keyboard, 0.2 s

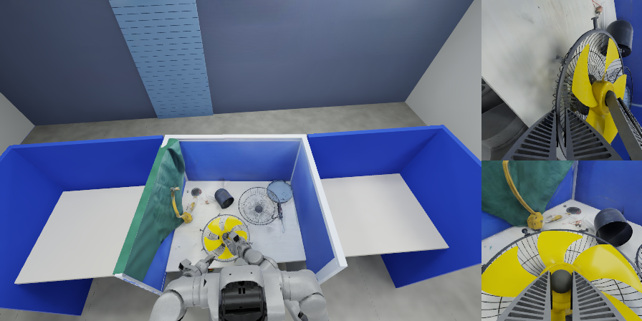R -121 1271 453, -52 62 59, 75 0 66, 29. L -195 1297 336, 34 72 60, 36 -69 62, 10. Camera 1421, -2 77 63, 100 3 0

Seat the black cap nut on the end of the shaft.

R> r2 w1 x5 L> x7
